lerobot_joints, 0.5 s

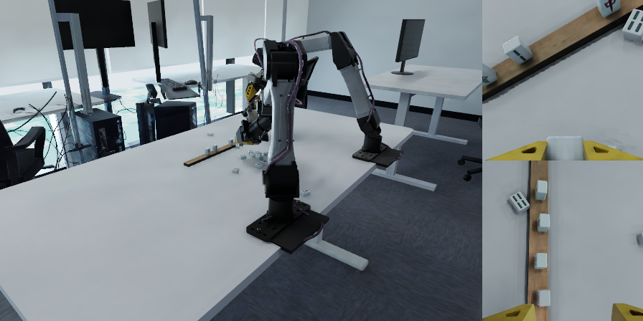R joints 10 118 107 -58 -35 -81, 450 -141 166, 20 62 -76, 96 3 28, 38. L joints -48 99 50 -1 -32 -8, 335 64 70, 76 -5 -64, -33 -89 -32, 15. Camera -396 932 476, 60 -70 -39, -76 -65 0
{"right_j1.pos": 9.5, "right_j2.pos": 117.9, "right_j3.pos": 106.9, "right_j4.pos": -57.7, "right_j5.pos": -35.1, "right_j6.pos": -81.1, "right_grip.pos": 40, "left_j1.pos": -48.3, "left_j2.pos": 98.7, "left_j3.pos": 50.4, "left_j4.pos": -1.3, "left_j5.pos": -32.3, "left_j6.pos": -7.7, "left_grip.pos": 16}

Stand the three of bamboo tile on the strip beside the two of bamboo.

{"right_j1.pos": 9.5, "right_j2.pos": 117.9, "right_j3.pos": 106.9, "right_j4.pos": -57.7, "right_j5.pos": -35.1, "right_j6.pos": -81.1, "right_grip.pos": 41, "left_j1.pos": -48.1, "left_j2.pos": 107.8, "left_j3.pos": 48.4, "left_j4.pos": 31.0, "left_j5.pos": -39.5, "left_j6.pos": -19.7, "left_grip.pos": 9}
